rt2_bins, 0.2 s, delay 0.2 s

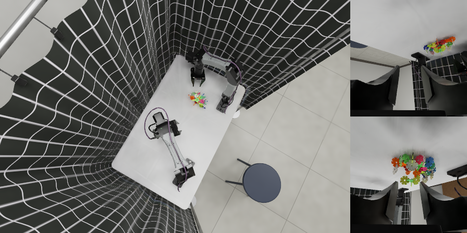R 244 -264 103, -13 28 -95, -86 -51 -3, 44. L 187 86 198, -15 -27 -95, 77 -64 6, 44. Camera 118 252 1385, 10 -18 -98, -85 -52 1

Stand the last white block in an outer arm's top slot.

0 128 128 128 128 129 128 126 128 128 128 128 128 128 126
